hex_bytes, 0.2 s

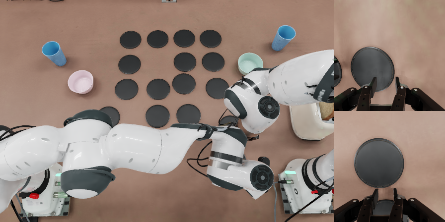R 283 1002 254, -2 100 -2, 99 1 -14, 35. L 249 1004 128, 2 98 19, -11 19 -98, 42. Camera 1032, -1 93 36, 100 2 0

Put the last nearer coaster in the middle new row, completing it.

7F27F783E7F27F77F19867F18077F97FD7FA7F486F
